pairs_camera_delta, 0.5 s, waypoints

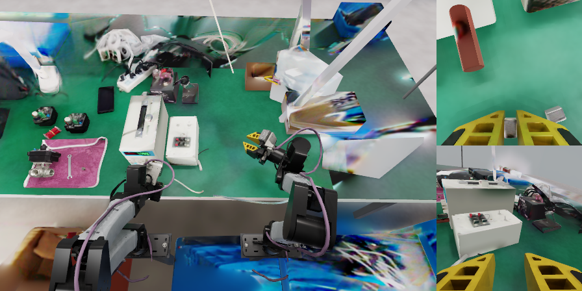R 105 -16 827, -85 -44 29, 51 -82 26, 24. L -245 157 924, 13 -5 99, 97 23 -12, 9. Camera 895, 2 -51 -86

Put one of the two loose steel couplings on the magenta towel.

R: position x=+0 y=+0 z=+0 rotation rx=-0.1 ry=+0.0 rz=+0.1 grip=-1 | L: position x=-52 y=-5 z=-38 rotation rx=+0.2 ry=-1.5 rz=-2.6 grip=-9
